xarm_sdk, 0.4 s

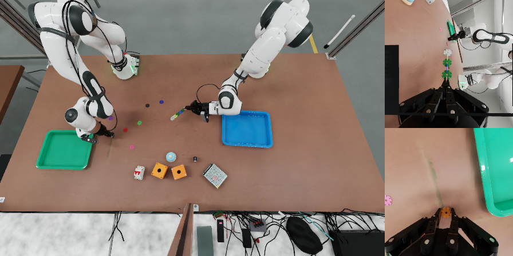R 535 -557 12, -1 0 -100, -24 -97 0, 31. L 369 -21 106, -18 -94 -31, -28 -25 93, 2. Camera 848 29 1043, -34 -1 -94, 0 100 -1
right.set_servo_cartesian([534.7, -556.9, 12.4, 179.8, 0.2, -14.1])
right.set_gripper_position(292)
left.set_servo_cartesian([368.8, -20.6, 106.3, 108.3, -12.6, -14.9])
left.set_gripper_position(19)

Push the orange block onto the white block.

right.set_servo_cartesian([534.0, -556.0, 24.3, 179.8, -0.3, -11.5])
right.set_gripper_position(0)
left.set_servo_cartesian([368.8, -20.6, 106.3, 108.3, -12.7, -14.9])
left.set_gripper_position(0)
